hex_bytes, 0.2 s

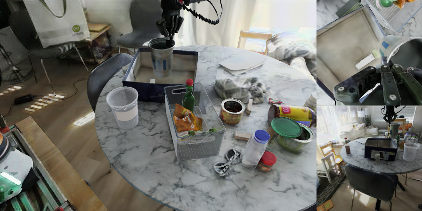R 22 300 664, -10 99 -9, -64 -13 -75, 4. Camera 569, -4 68 74, 100 6 0

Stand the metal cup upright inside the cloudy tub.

79295881A800800800F6F
